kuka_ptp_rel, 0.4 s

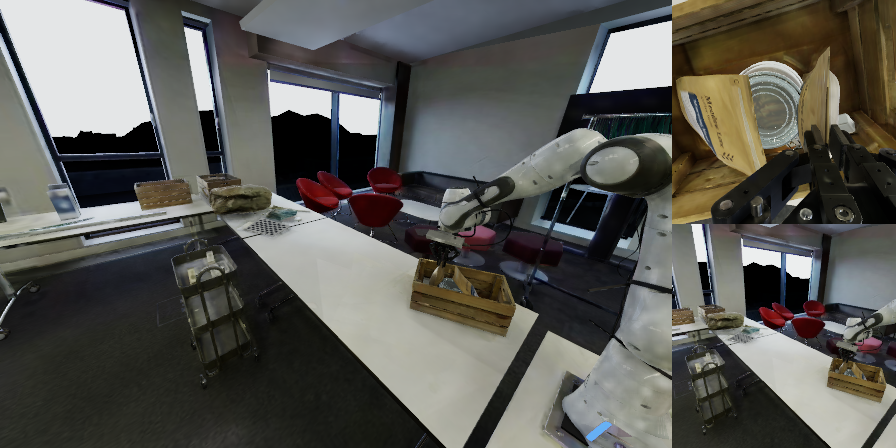R joints -9 11 -8 -124 2 135 59, 536 -163 172, 0 -1 -100, 98 22 0, 11. Camera 140 743 703, 73 -58 -37, -62 -79 1

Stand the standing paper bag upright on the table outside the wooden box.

PTP_REL {A1 0.09, A2 -0.06, A3 -0.12, A4 -0.11, A5 0.22, A6 0.06, A7 -0.24}
GRIP(0.0)
